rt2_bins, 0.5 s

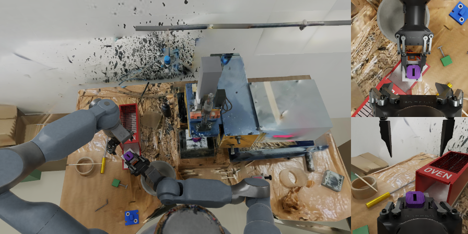R 424 221 95, 66 63 -42, 69 -73 -1, 39. L 437 232 185, -3 -2 -100, -68 73 1, 88. Camera 48 24 1187, 47 -3 -88, -5 -100 1

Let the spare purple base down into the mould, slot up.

0 129 125 127 128 128 128 255 128 128 128 128 128 128 38
